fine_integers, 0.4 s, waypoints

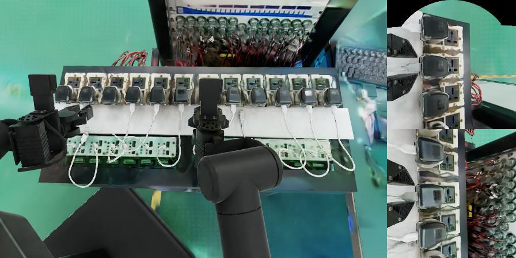R 467 42 62, 48 47 -75, 70 -71 0, 26. L 209 297 51, 44 47 -77, 72 -69 -1, 27. Camera 229 -148 724, 24 26 -94, 73 -68 0
46721,4227,6236,-25038,-10288,-9571,2632,20884,29694,5101,-25060,-10597,-9066,2736

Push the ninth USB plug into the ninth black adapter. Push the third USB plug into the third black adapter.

46888,4482,5769,-25024,-10294,-9560,2739,21147,29852,4626,-25078,-10647,-9089,2748
